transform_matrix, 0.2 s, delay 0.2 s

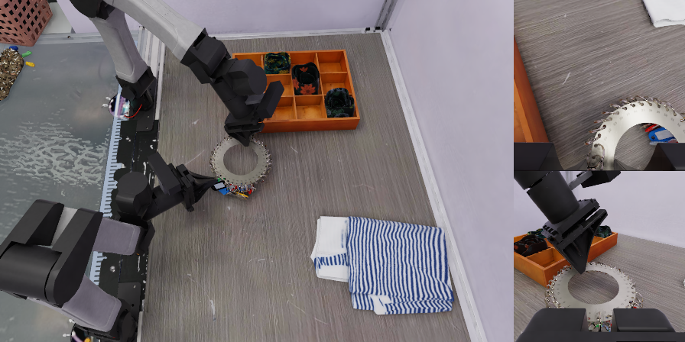R 206 6 64, 84 52 -14, 53 -85 4, 2. L 298 120 70, 44 -30 -85, -41 -90 10, 27. Camera 291 -361 832, 3 45 -89, 100 -7 0
right matrix: 0.096 0.527 0.845 0.206 0.105 -0.849 0.518 0.006 0.990 0.038 -0.137 0.064; gripper: 0.002
left matrix: 0.798 -0.413 0.439 0.298 -0.304 -0.905 -0.299 0.120 0.521 0.105 -0.847 0.070; gripper: 0.027

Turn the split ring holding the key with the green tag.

right matrix: 0.079 0.522 0.850 0.207 0.072 -0.853 0.517 0.009 0.994 0.020 -0.105 0.076; gripper: 0.000
left matrix: 0.790 -0.406 0.459 0.299 -0.332 -0.913 -0.236 0.124 0.515 0.034 -0.857 0.063; gripper: 0.000
